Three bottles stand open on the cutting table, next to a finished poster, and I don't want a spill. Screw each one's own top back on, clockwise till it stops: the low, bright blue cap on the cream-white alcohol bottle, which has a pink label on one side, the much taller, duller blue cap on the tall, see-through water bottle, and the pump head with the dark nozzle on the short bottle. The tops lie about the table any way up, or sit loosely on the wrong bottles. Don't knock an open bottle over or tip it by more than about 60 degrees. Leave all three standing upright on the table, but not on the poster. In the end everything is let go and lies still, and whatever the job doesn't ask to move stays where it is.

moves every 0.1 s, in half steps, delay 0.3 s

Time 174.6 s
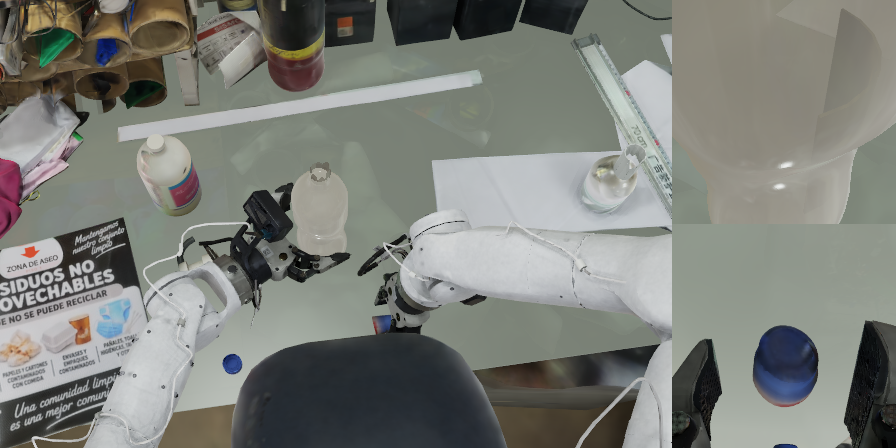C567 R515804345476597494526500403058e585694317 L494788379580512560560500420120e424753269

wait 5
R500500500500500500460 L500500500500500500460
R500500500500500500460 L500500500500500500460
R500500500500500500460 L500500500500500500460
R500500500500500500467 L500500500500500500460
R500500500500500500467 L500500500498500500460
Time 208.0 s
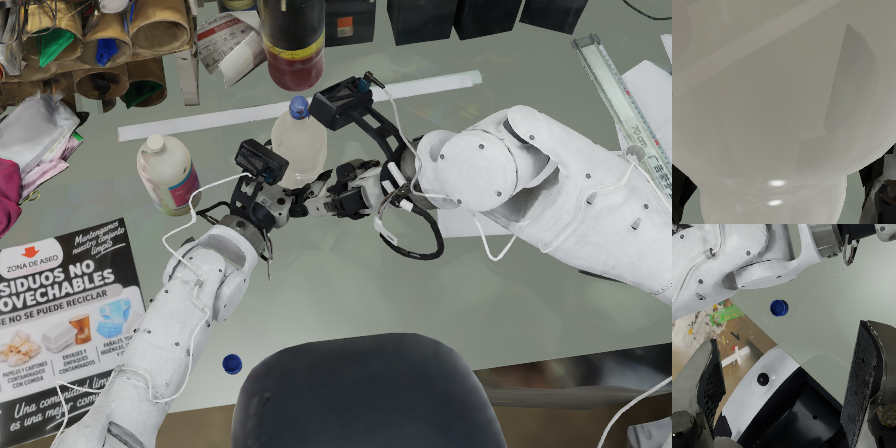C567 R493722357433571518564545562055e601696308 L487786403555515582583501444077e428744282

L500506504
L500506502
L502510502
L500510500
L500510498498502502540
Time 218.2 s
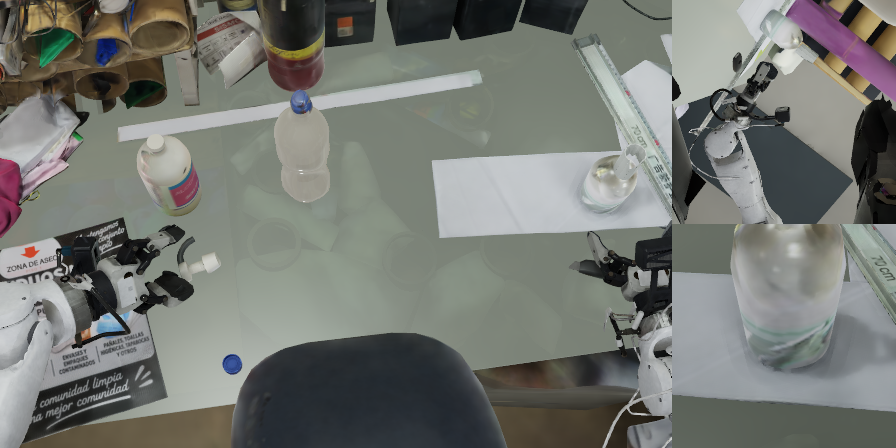C567 R605788375488507599599500512117e625716273 L447770358578537551492426567071e388740250

L487526509473494523500e458454532
L489528507473494527500
L489532507473494527500
L491528507473496525500e485462547
L487530509471494527500e490462553
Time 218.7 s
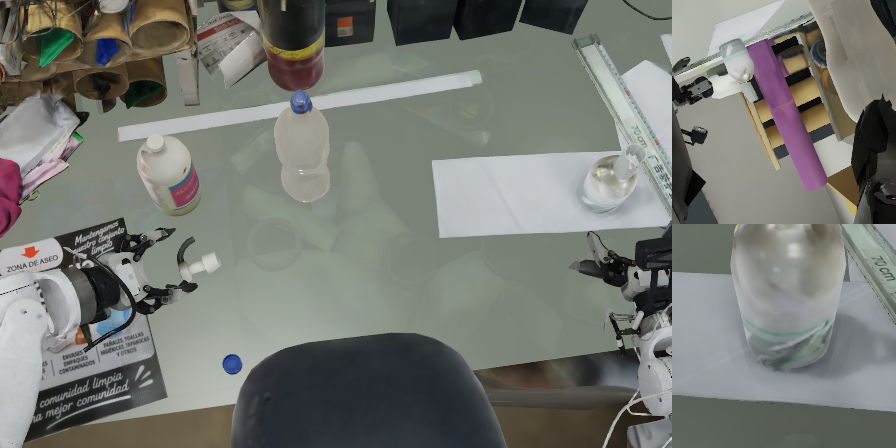C567 R605788375488507599599500512117e625716273 L444776361569554548470462587071e391742253

L485530510473494527500
L489528509473494525500
L491528509473494523500
L495514508484498514500e499464542
L495512508487496513500e496460540
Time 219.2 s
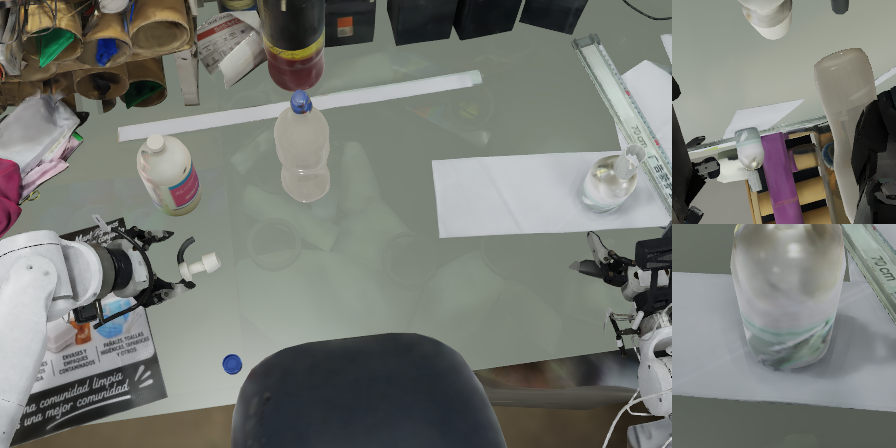C567 R605788375488507599599500512117e625716273 L442785363550579534471479593071e390735264

L485520504482496518500
L491520507484496516500
L499508506491498507500
L498506504491498505500e502474522
L496510502491498509500e503470526
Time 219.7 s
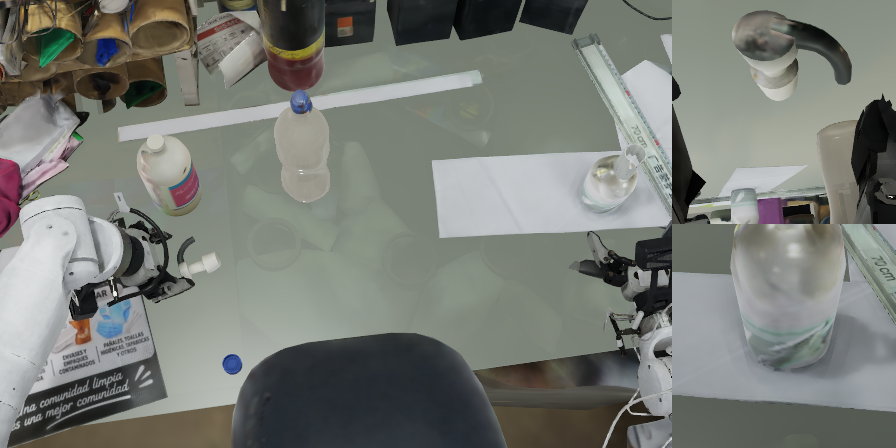C567 R605788375488507599599500512117e625716273 L440791364536591521469491595071e392728275

L491510505491498511500
L496510504491498509500
L498510504491498509500
L498508502491498507500
L500504502e504484515
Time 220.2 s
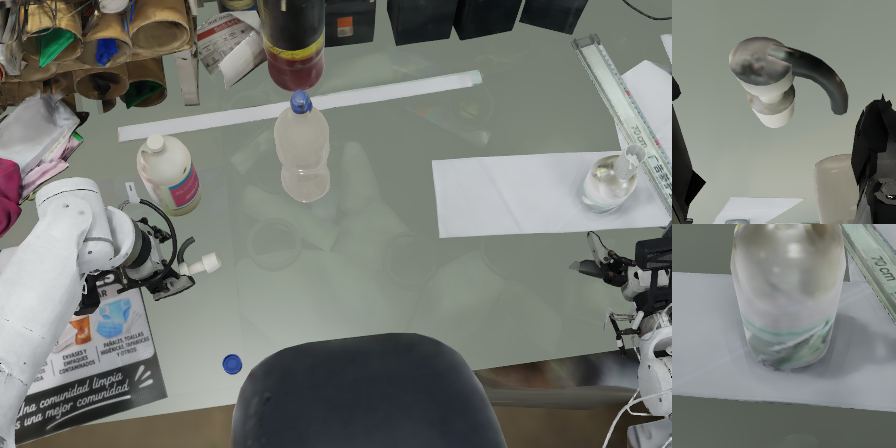C567 R605788375488507599599500512117e625716273 L439794365529595514468496595071e395724281

Le497484508
L496500500
hold
hold
hold
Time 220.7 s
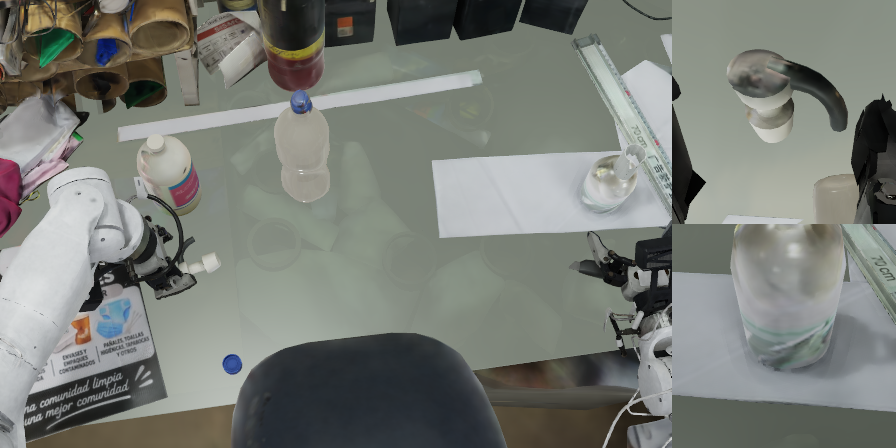C567 R605788375488507599599500512117e625716273 L439795366525596510467499594071e398722285

hold
R498506520 L521502506500496500489
R495512542 L541502513500490500489
R492512557 L557506514500490500485
R492512557 L553506516500490500490
R495508542 L537506512500492500494
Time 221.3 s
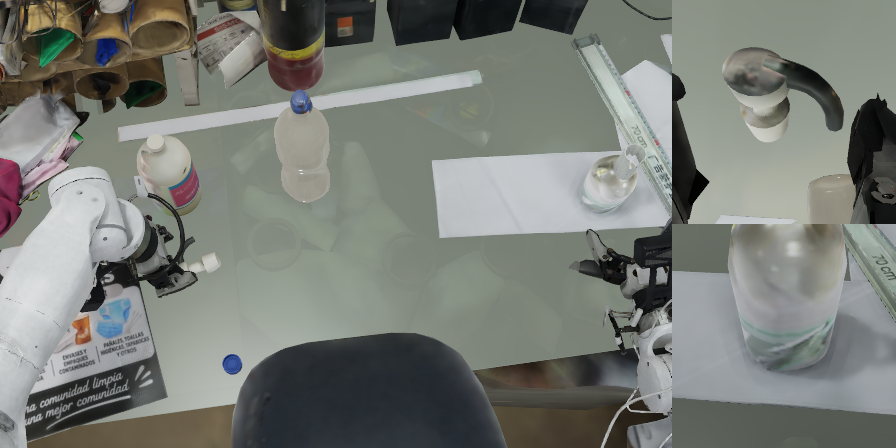C567 R604789378488507599599500513117e624717274 L441795367525596510464499593065e399722285

R496506534 L519510508
R499506530 L508516505
R497504530 L508518503
R497504524 L508516501
R498502516 L506514499e503492506
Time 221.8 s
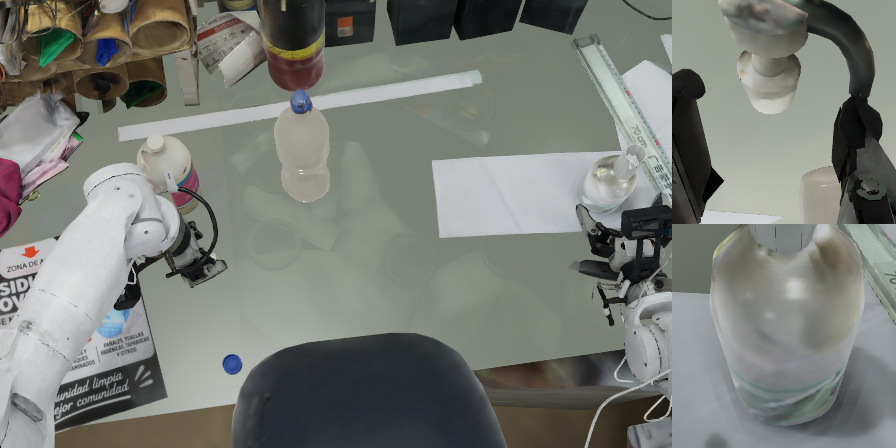C567 R603792389487507599599500513117e619723281 L450797370525596512458499591053e404724289

R498502514 L504514500e503492506
R501500512 L498510504
R499500512 L500510504
R499500512 L504510500
R498500514 L504512500
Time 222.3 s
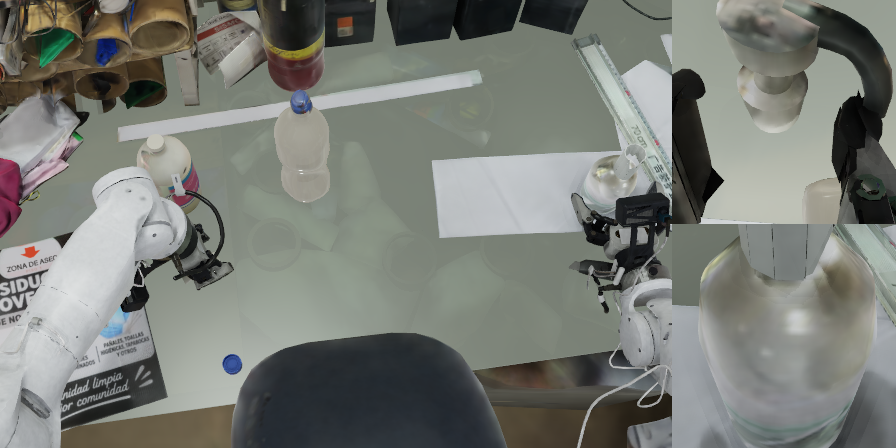C567 R602793394487507599599500513117e616725284 L451801370525596512458500591053e406724290

R499500512 L502512500
R501500506 L502508498
L500504498
L500504498
L500504498
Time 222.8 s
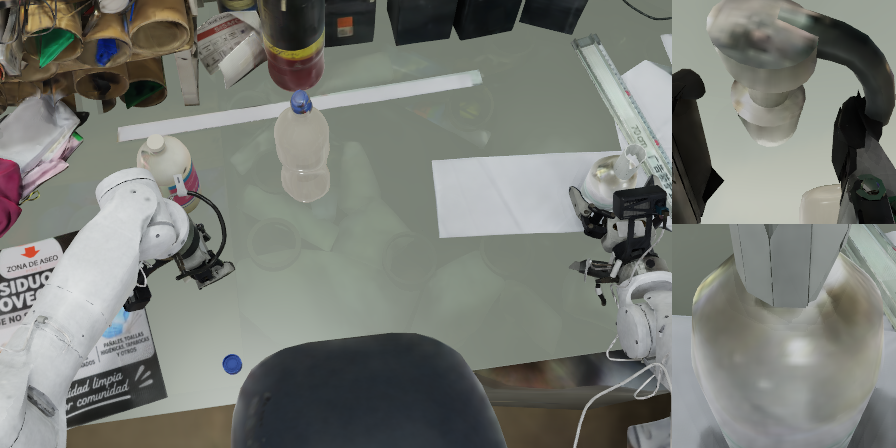C567 R602793396487507599599500513117e614726285 L452802371525596512458499591053e407724290

hold
hold
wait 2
R500500500500500500460 L500500500500498500460
R500500500500500500460 L500500500500498500460
R500500500500500500460 L500500500500500500460
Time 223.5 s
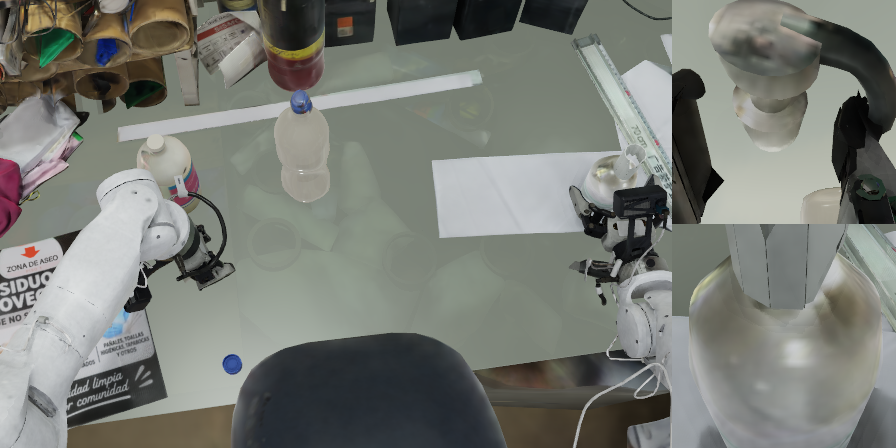C567 R602793396488507599599500512117e614727285 L452803370524596512458499591053e407724290

R500500500500500500460 L500500500500500500464
R500500500500500500460 L500500500500500500464
R500500500500500500460 L500500500500500500464
R500500500500500500460
hold
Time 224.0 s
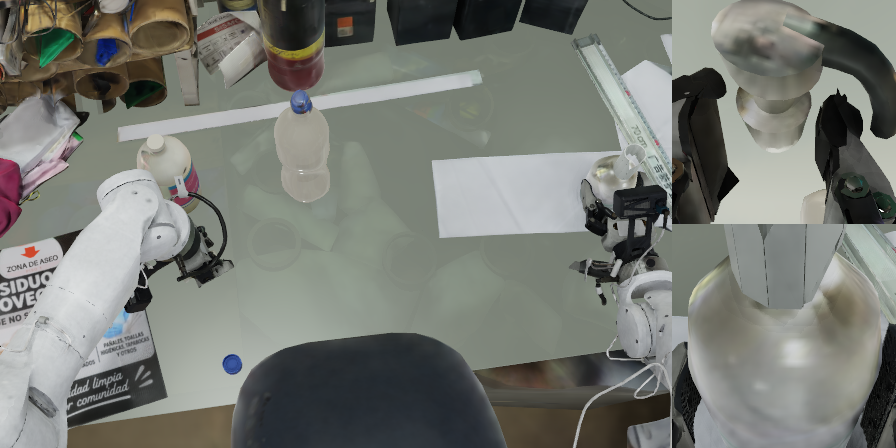C567 R602793396488507599599500512075e615726285 L452803370524596512458499591037e407724290

R494474497 L502472500
R490446497 L504446498500500498490
R465452492502492500490 L517438496509500489490
R439474485504486500490 L530448487516498484490
R424494478502482500490 L537458474514500479490
R453498485500490500490 L526476481507502487490
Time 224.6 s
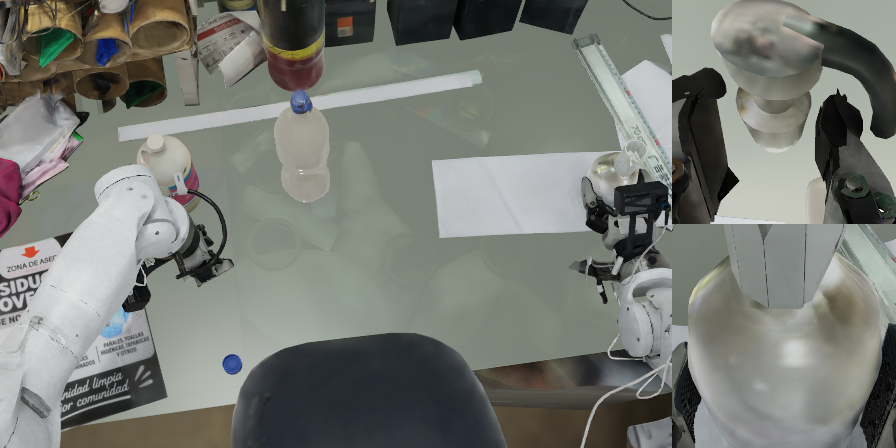C567 R600788396487507599599500513075e617723283 L453797370526596513458500591037e405723289

R457496485500490500490 L522476484509500487490
R444496482500486500490 L532468481512498483490
R426498476500484500490 L537462474514498479490
R453498485500490500490 L524476483509500487490
R453498485500490500490e501506492 L522478482509500489490
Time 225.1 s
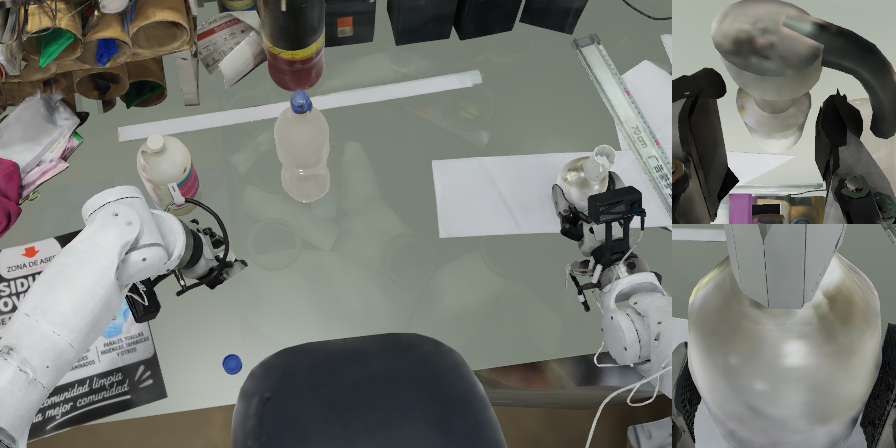C567 R586786392476507597597500524075e619721282 L460788365538590523456496590037e396724282

R442496482502486498490e501508492 L530468481512500483490
R426498476500484500490 L537462474514500479490
R453500485500490500490 L522478482509500487490e489514473
R449498484500488502490 L520480482507500489490e493516475
R438498481500486500490 L526474483510498485490
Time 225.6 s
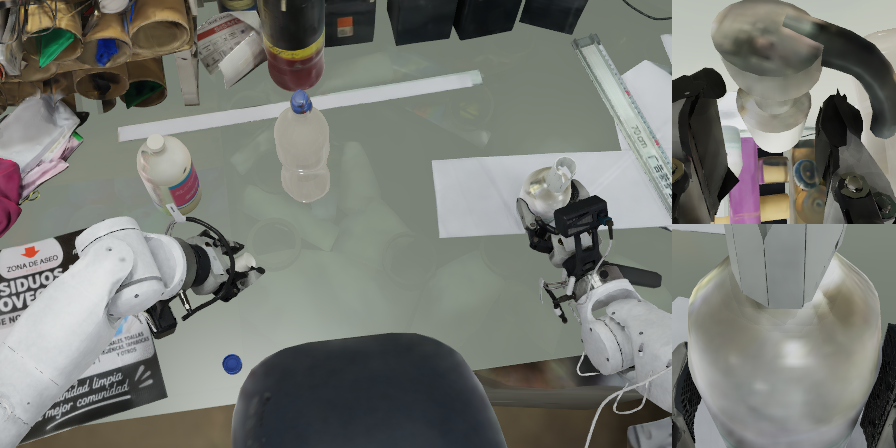C567 R572786387465507593594499535075e619722282 L467780360550580532455493589037e390726274

R420498475500484500490 L530468479512500483490
R447496484502490500490 L518482484507500491490
R451498485502488500490 L507494495519520506490
R440498481502486500490 L500498500534540520490
R424496478500482502490 L498500500537546526490
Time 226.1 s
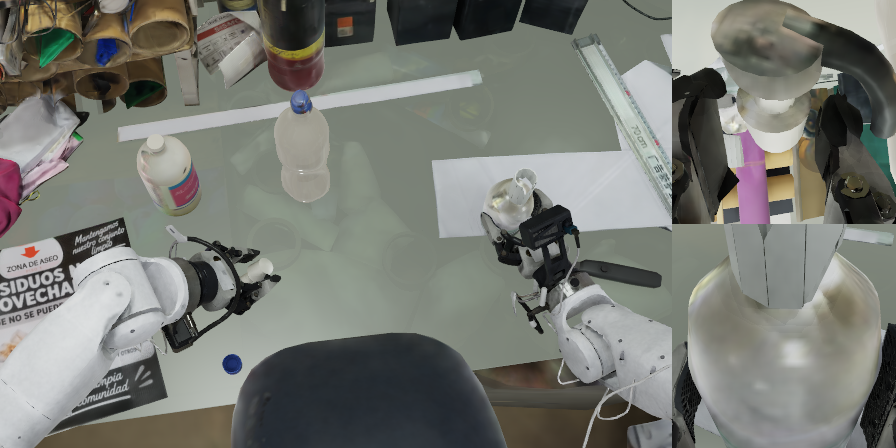C567 R558786382455507589589500545075e618723283 L473774356559571539454491588037e387728268

R447496484500488500490 L498498502522528517490
R451496487500490500490e494512499 L500496500523528515490
R438498481500486500490e492516501 L500498502534540522490
R422496473500484502490 L500498500540546524490
R452498483502490502490 L500498500523528515490
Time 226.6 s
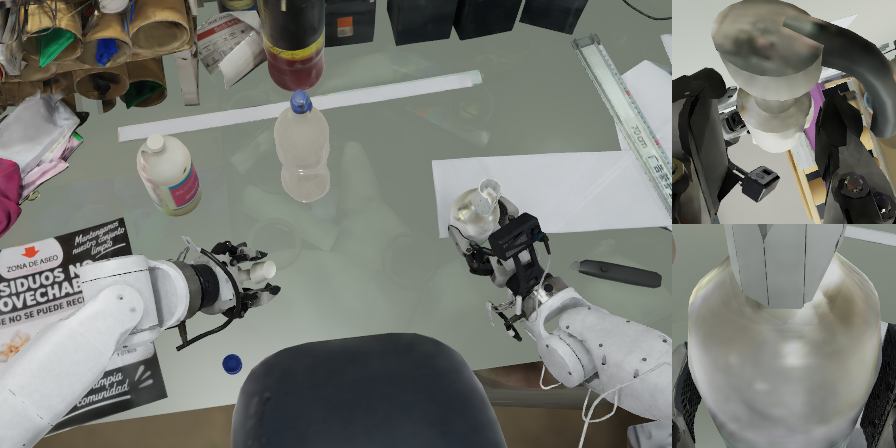C567 R545786378446507584584499554075e616724285 L474774354560570538484464592037e386726268

R451498485502490500490 L498498498522528517490
R440500479500486500490 L500498500534542522490
R422498473500482500490 L500498498538548524490
R449494484502488500490 L498498502522528517490
R449496484500488500490 L496498502522528517490
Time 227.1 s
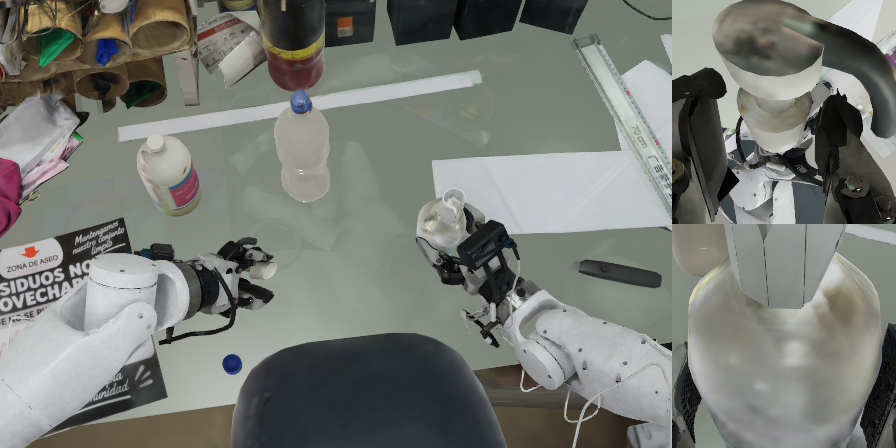C567 R532786374438507578578500562075e614727286 L474774353560570538522439577037e385723269

R438498481500486500490 L498498502534540522490e493464513
R422496475502484502490 L498498500540546524490
R450496482502488502490 L498498500524530517490
R452498483500488500490e488514503 L498500498522530517490
R442498482500488498490e483518506 L500498502534540522490
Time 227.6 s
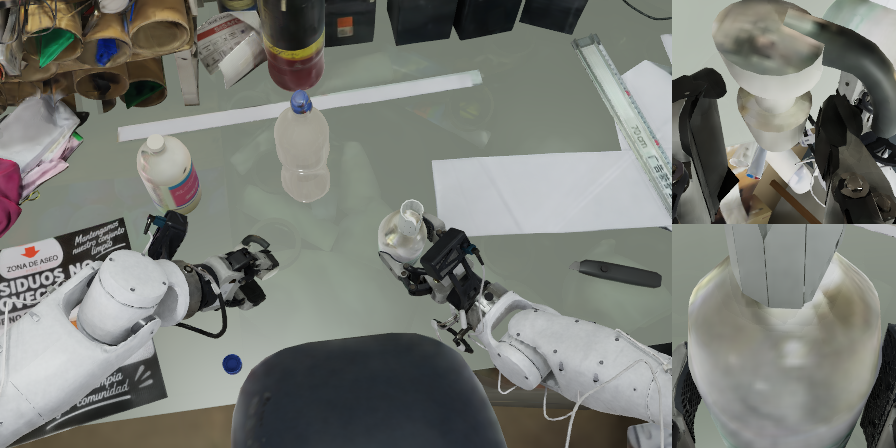C567 R517785369429507570570500571075e610729289 L474775353561570538556429543037e383717272

R424494476500484502490 L498498502539546526490
R450496482500488502490 L496498500522528517490
R453496487502490500490 L498498500524530517490
R441498484502488498490 L498498500538546524490
R432496477502484500490 L498498500537548526490e500492504
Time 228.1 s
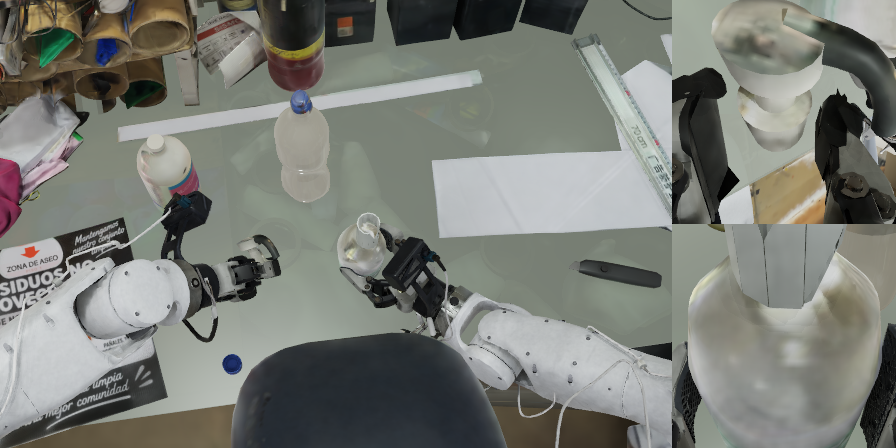C567 R503785364421507561562500579075e605732292 L473776352560571537576435502037e383711275

R461496488502490502490 L498498500545554531490e500494502
R490500497 L500498502557566534490
L502500498558572539490
L498498500558570539490
L519478488543540513490
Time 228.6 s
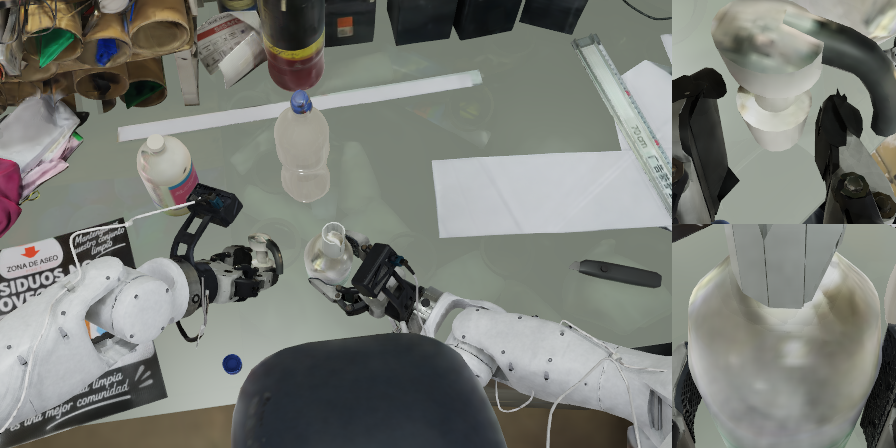C567 R492785361416506554555500584075e600734295 L472777353559572537577463448037e382708275

L539460472524510484490
L531470475512500483490e487516474
L531470473510498483490e489522475
L539458472515498477490
L539464470514500479490
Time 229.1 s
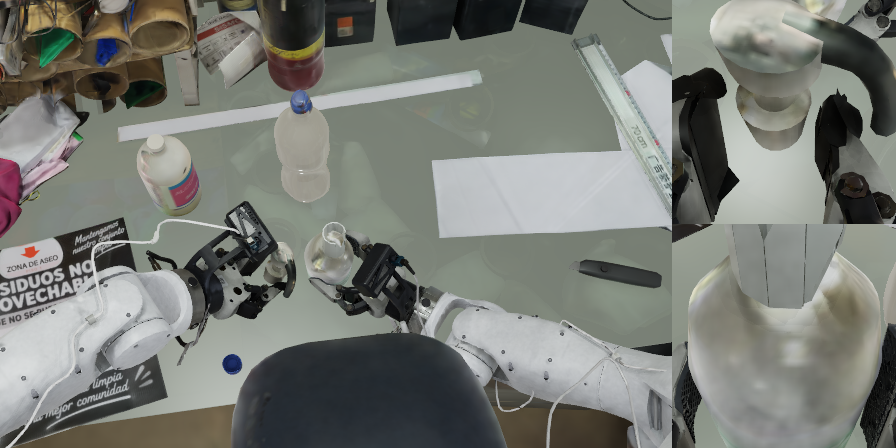C567 R492785361416506554554500584075e600734295 L475772351564564542555500416037e381705274

L535468472512500481490
L535466474512498481490
L533468475512500483490
L522478480509500487490
L518482486507500489490
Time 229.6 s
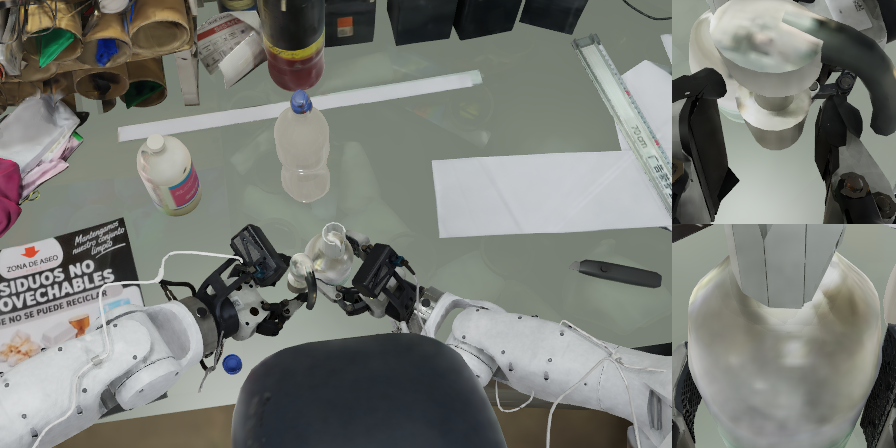C567 R492785361416506554554500584075e600734295 L485764345573547550556500417037e379709269

L515484488505500490490
L515484490505500492490
L513486491505498494490
L511488493505500494490e501514492
L511490493503500494490e501514492
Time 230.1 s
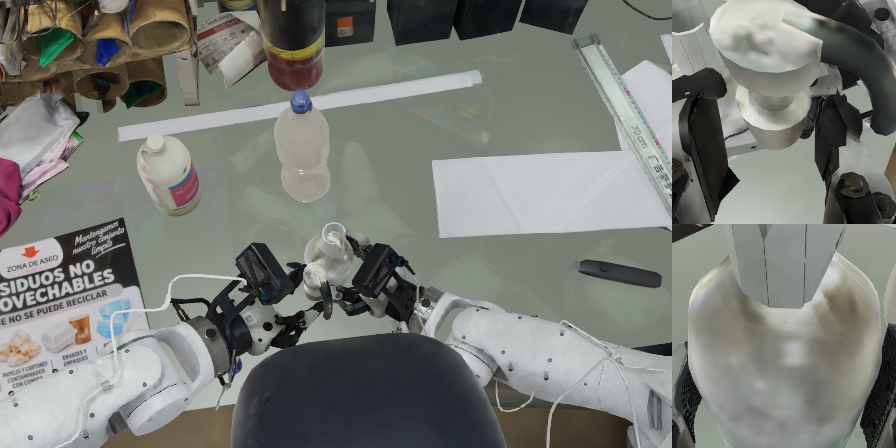C567 R492785361416506554554500584075e600734295 L490759341578535553556500417037e378711267

L509492493503500494490
L509490493
L509490495502500496490
L506492497
L504496498
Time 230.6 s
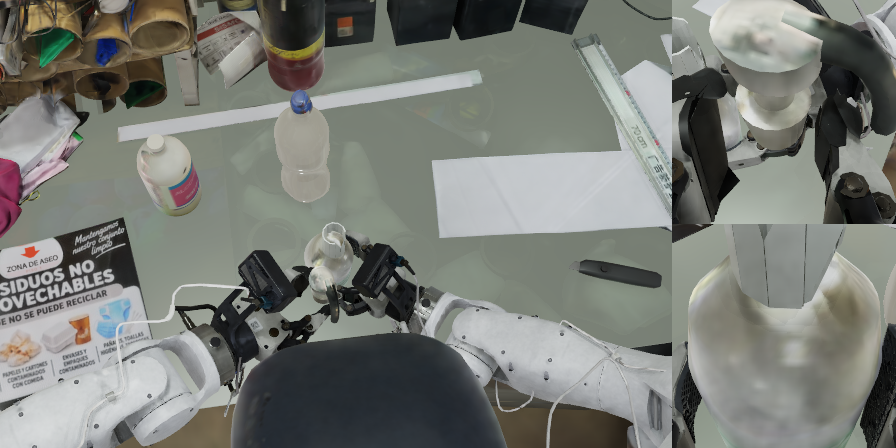C567 R492785361416506554554500584075e600734295 L493756340579530554557500417037e378714266

hold
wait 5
L503498525500506498490
L507496549500514498490
L502492573502516500490
L503490579502518502490
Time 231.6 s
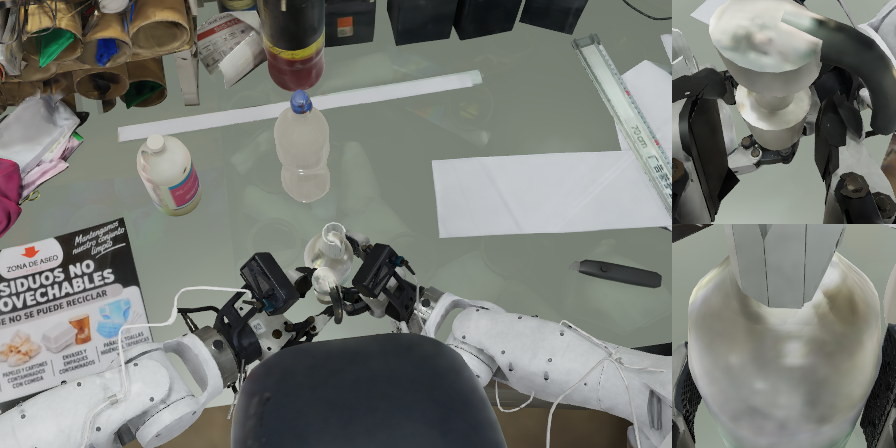C567 R492785361416506554554500584075e600734295 L494756339580528553556500417037e379714267

L503490581502518500490
L503490581502516500490
L501504563502510500490
L499514542502506500490e528516523
L498524520e517520508
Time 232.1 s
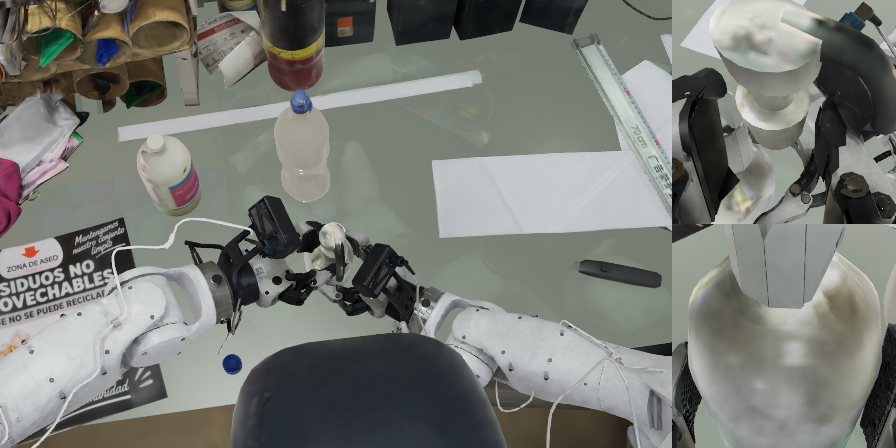C567 R492785361416506554554500584075e600734295 L496755355588528539541499409037e386714277

L497526508
L500532500
L498540500
R498496502 L496550500
R496490502 L494560497
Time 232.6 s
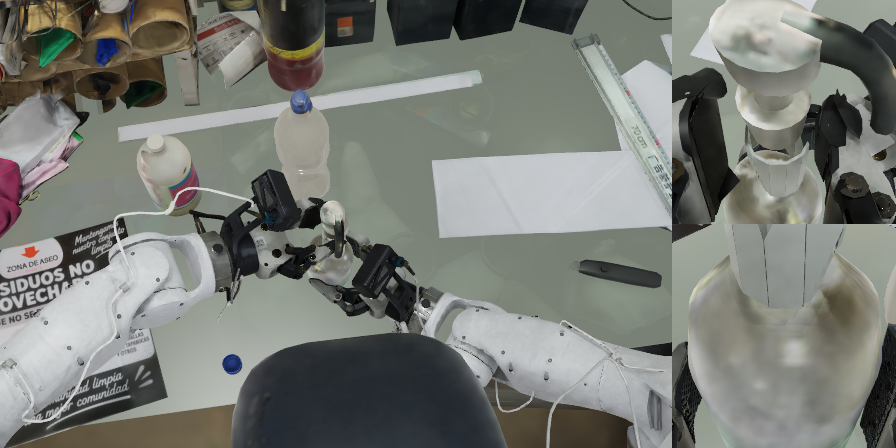C567 R492785361416506554554500584075e600734295 L497758362590526535536501407037e391717282

R494486501 L492552497495500506515
R492482501 L489546495495498508515
R492482501 L487542495495498510513
R494488503 L491538491495500508500
R506518501497502494490 L496510498
